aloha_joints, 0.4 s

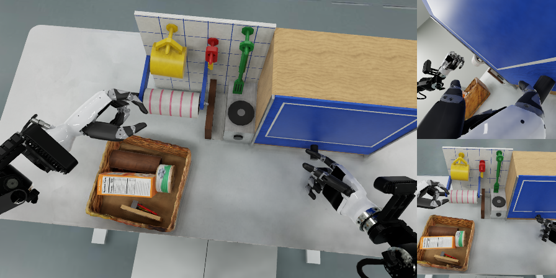R joints -4 -38 69 104 -18 -3 -23, 385 -195 96, 46 88 14, 62 -20 -76, 76, tips -3 121 209, 3 199 205, -20 118 166, -41 124 160, -62 131 156. L joints -39 66 -19 -108 46 20 -22, 387 143 209, 10 -98 -19, 96 4 28, 17, tips 13 123 200, 15 161 215, 27 115 170, 49 119 164, 70 124 158. Camera 176 0 757, 32 3 -95, 13 -99 1
[-0.682, 1.159, -0.334, -1.877, 0.803, 0.348, -0.375, 0.18, 0.013, 0.123, 0.200, 0.015, 0.161, 0.215, 0.027, 0.115, 0.170, 0.049, 0.119, 0.164, 0.070, 0.124, 0.158, -0.068, -0.656, 1.199, 1.812, -0.318, -0.053, -0.406, 0.84, -0.003, 0.121, 0.209, 0.003, 0.199, 0.205, -0.020, 0.118, 0.166, -0.041, 0.124, 0.160, -0.062, 0.131, 0.156]

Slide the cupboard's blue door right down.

[-0.682, 1.159, -0.334, -1.877, 0.803, 0.348, -0.375, 0.24, 0.013, 0.124, 0.200, 0.015, 0.160, 0.215, 0.027, 0.115, 0.170, 0.049, 0.119, 0.164, 0.070, 0.124, 0.158, -0.055, -0.653, 1.189, 1.796, -0.325, -0.052, -0.411, 0.87, -0.003, 0.121, 0.209, 0.003, 0.198, 0.205, -0.019, 0.118, 0.166, -0.041, 0.124, 0.160, -0.062, 0.131, 0.156]
